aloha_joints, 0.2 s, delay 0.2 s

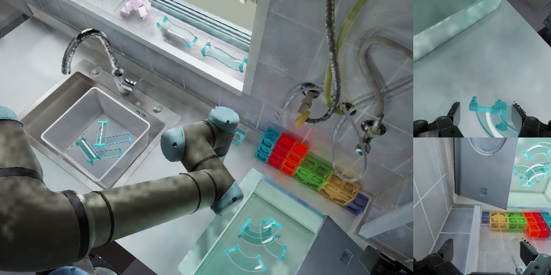R joints 44 -126 109 -96 -71 -42, 377 -285 628, 48 -3 -87, 1 100 -3, 88. L joints 66 -78 117 -106 -101 -66, 378 135 254, -44 0 -90, -63 71 31, 69. Camera 166 -47 1156, 39 27 -88, 56 -83 0
[1.153, -1.361, 2.047, -1.852, -1.756, -1.149, 0.79, 0.766, -2.204, 1.911, -1.684, -1.245, -0.728, 1.00]

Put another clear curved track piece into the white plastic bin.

[1.150, -1.359, 2.058, -1.866, -1.758, -1.152, 0.79, 0.766, -2.204, 1.911, -1.684, -1.245, -0.728, 1.00]
